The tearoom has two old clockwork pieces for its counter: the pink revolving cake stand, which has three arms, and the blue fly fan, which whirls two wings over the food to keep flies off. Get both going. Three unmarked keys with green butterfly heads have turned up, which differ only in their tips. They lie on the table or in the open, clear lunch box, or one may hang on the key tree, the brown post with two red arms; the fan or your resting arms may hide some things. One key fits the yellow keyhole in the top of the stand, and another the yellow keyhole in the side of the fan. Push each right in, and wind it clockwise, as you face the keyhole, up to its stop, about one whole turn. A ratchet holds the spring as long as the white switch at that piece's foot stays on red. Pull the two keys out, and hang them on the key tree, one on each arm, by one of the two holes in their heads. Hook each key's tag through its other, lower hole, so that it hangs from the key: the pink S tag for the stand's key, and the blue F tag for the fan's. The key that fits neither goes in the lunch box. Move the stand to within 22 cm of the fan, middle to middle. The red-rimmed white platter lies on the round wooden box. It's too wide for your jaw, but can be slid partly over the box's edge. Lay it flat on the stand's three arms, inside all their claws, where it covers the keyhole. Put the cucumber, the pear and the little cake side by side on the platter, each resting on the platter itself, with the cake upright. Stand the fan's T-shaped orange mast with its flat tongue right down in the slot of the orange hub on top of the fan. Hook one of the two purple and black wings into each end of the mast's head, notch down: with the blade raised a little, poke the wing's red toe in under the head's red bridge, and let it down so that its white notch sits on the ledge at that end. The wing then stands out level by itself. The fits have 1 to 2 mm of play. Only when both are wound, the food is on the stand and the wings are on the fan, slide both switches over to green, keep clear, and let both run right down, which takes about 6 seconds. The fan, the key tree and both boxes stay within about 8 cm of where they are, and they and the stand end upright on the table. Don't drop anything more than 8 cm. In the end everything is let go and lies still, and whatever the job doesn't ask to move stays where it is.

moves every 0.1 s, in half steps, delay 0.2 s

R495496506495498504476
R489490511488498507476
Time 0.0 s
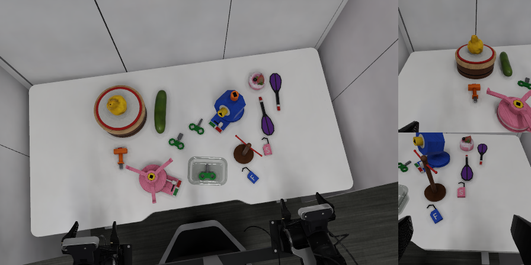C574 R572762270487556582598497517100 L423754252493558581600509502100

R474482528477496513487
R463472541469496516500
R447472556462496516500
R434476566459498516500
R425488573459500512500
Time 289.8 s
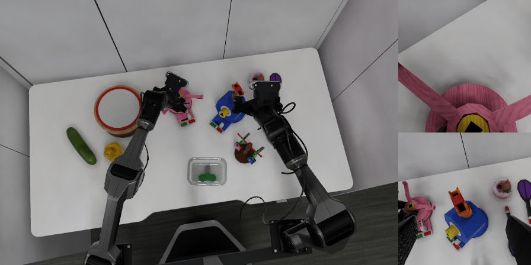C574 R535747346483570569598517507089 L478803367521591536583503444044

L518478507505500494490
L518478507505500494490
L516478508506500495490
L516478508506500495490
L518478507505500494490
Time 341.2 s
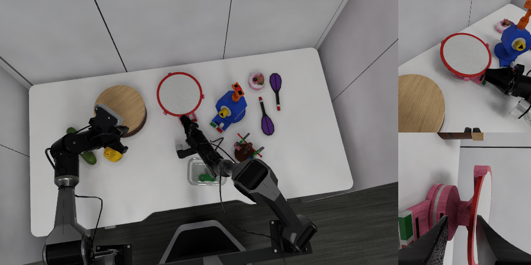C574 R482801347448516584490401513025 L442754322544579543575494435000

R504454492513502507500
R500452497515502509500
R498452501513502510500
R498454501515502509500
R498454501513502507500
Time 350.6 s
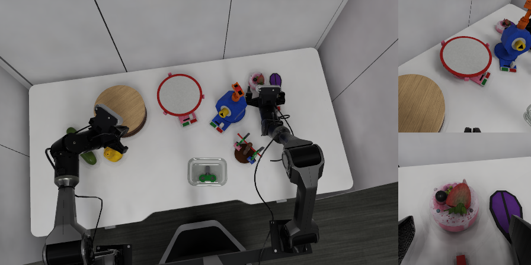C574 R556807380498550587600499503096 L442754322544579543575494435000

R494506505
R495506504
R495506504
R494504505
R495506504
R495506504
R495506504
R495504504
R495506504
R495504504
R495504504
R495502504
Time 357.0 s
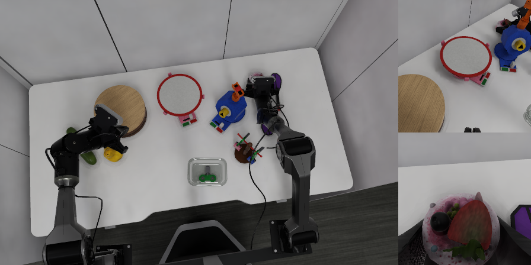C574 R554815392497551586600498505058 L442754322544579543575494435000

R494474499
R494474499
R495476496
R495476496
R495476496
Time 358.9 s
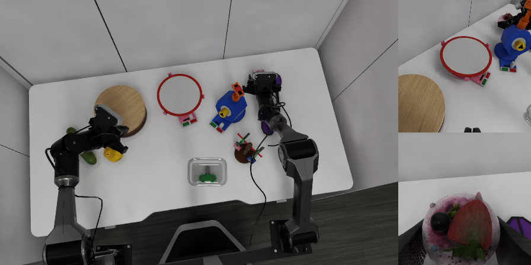C574 R554808393497551586600499504058 L442754322544579543575494435000

R493504498
R493504498
R493504498
R495504496
R498504497
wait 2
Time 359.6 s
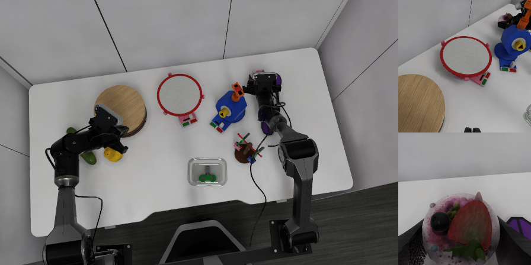C574 R554808393497550586600499504058 L442754322544579543575494435000

hold
R499484506500498500500
R500468510501496502500
R499436518501494502500
R499402528505492504500
R504378532508494504500
R506372531508494504500
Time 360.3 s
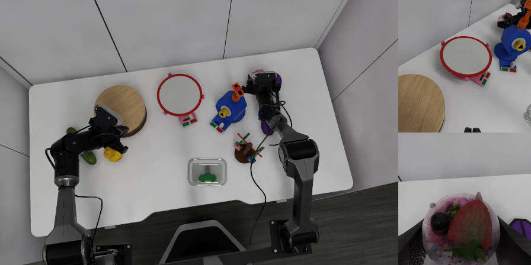C574 R553804394494551586600499508058 L442754322544579543575494435000

R504376525507494502500
R499378521505494504500
R495378516505494504500
R493378513505494504500
R486378508505494504500
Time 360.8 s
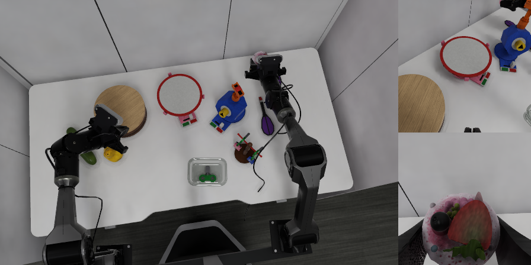C574 R552781399489547588599501512058 L442754322544579543575494435000

R479378506505494504500
R466382501505496504500
R452386497504496505500
R433400491502496503500
R419410487501494502500
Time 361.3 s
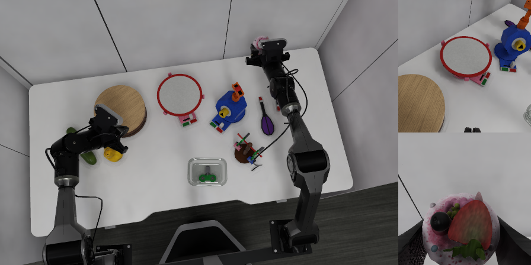C574 R548760402485544589599503515058 L442754322544579543575494435000

R414432483
R415450482500496503500
R433472486
R436488486
R429496484497498500500
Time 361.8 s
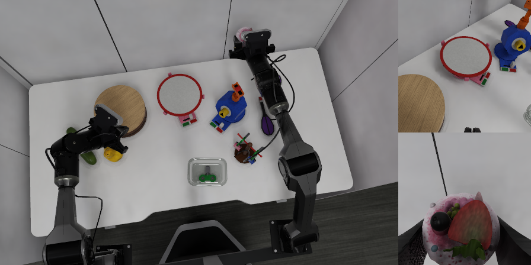C574 R530747399480542588598505519058 L442754322544579543575494435000

R441498485
R434500483498498501500
R430504481
R441502482498500501500
R436508479
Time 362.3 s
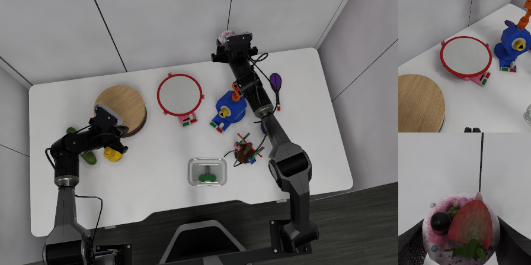C574 R516749396479544588598505521058 L442754322544579543575494435000

R435512477496502498500
R445510481
R443520478
R442526477498506497500
R454522483499508498500
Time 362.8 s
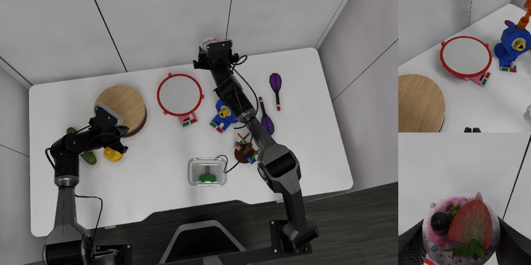C574 R502753392478546586597504522058 L442754322544579543575494435000

R453534481498510497500
R454540483500510497500
R465534487500510497500
R465544487500508497500
R463548485502504496500
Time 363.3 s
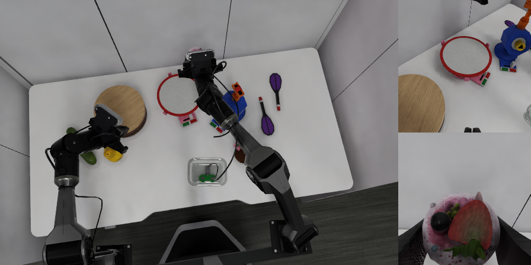C574 R491762387483547586598503518058 L442754322544579543575494435000

R471540489
R470550488502496496500
R469556486501490494500
R474546489502490496500
R477542490500490497500
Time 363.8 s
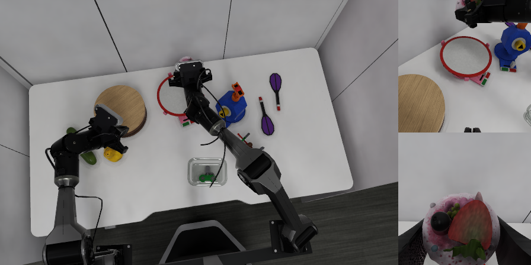C574 R484773385483547587598500520058 L442754322544579543575494435000

R480536490500490497500
R487524493500492497500
R492524496
R496524498
R499518498
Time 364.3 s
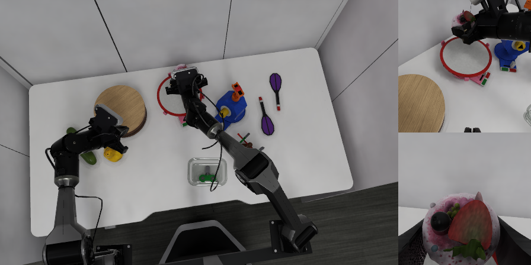C574 R480781383477548585596499526058 L442754322544579543575494435000

R499518498
R500516500
R500516500
R502514499
R503514500
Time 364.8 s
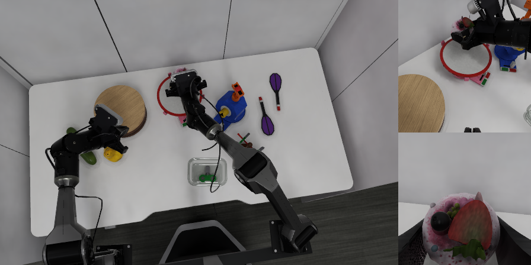C574 R480785383477548585596499527058 L442754322544579543575494435000

R503514500
R503514500
R503508500
hold
hold
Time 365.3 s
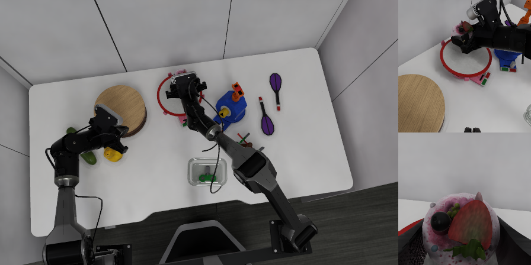C574 R480788382477548585596499527058 L442754322544579543575494435000

R503496500
R503496500
R503496500
hold
R503498500
R503498500
hold
R503498500
R503498500
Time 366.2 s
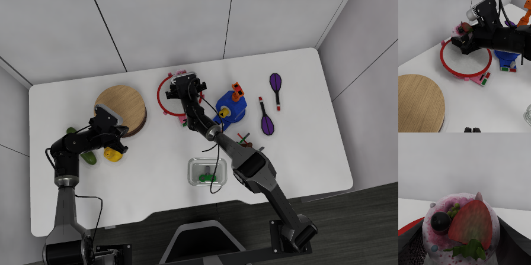C574 R480788382477547585596499527058 L442754322544579543575494435000

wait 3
R503504500
R503510500
R503516500
R503520500
R503520500
R501518502
R500516500
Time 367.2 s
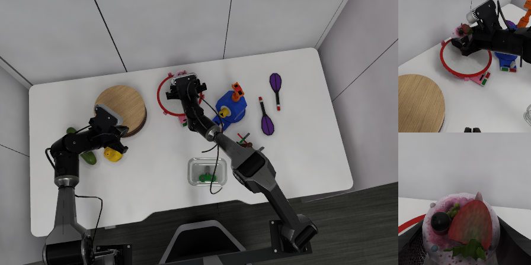C574 R480791382477547585596499526058 L442754322544579543575494435000

R501514502
R501512502
R500512500
R502512499
R502512499
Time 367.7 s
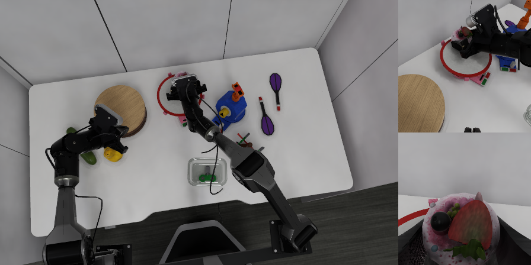C574 R480793383478547585597499526058 L442754322544579543575494435000

R500510500
R500506500
hold
hold
hold
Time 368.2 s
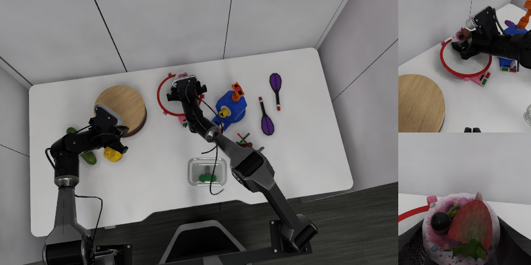C574 R480794382478547585597499526058 L442754322544579543575494435000

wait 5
R500502500500500500518
R500502500500500500518
R500502500500500500511
hold
hold
hold
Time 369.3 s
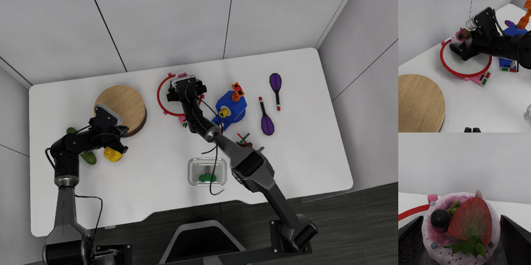C574 R480795382477547585596499527074 L442754322544579543575494435000

R503490490
R505482481
R508468471
R507454467
R508446464
R509446465
R511454474
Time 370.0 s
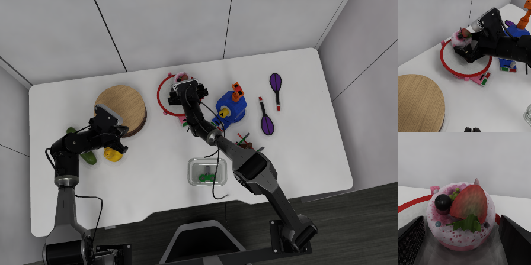C574 R481792377476549584596499528074 L442754322544579543575494435000

R511462481
R508474491
R508480497
R504482499
R506482501
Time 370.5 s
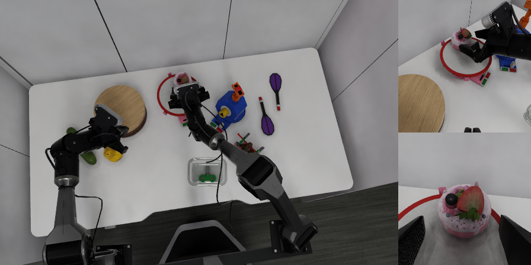C574 R482788373476548584596499528074 L442754322544579543575494435000

R504482502
R504482502
R504482502
R506484501
R504482502
R504482502
R504482502
R504482502
R504482502
R504482502
R504482502
R503484500
R503490500
R500494500
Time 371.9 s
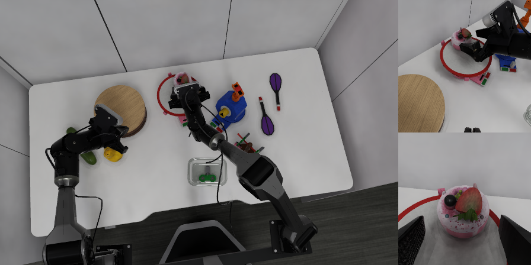C574 R483786373477548585596499527074 L442754322544579543575494435000

hold
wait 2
R510484487495502504500 L495518496498490504540
R521470474490506507500 L491536492499482508540
R543444447484510515500 L475566487505462514540
R559426429479514519500 L458582484515446519540
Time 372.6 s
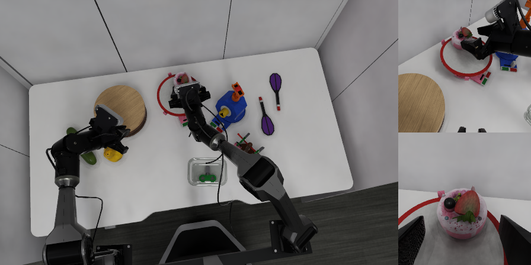C574 R484783371477548585597501526074 L442757322541580543578494437031

R579414412476516521500 L433586478526430518540
R590412403473516521500 L416582473535422513532
R595416397472514519500 L406582459538416504515
R594420393473510518500 L403582449538412496500
R588422387476502518500 L422584451531422491500
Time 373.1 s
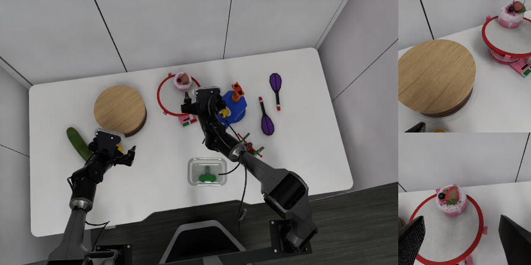C574 R499764354478557579597518514074 L430778314508576564597508478091

R585422387480498520500 L440584458526432488500
R576420386487490523500 L469572479519454488500
R572418384493486523500 L492564493513472490500
R564422390498486524500 L506544505508488494500
R558428398503486523500 L510530507506494498500
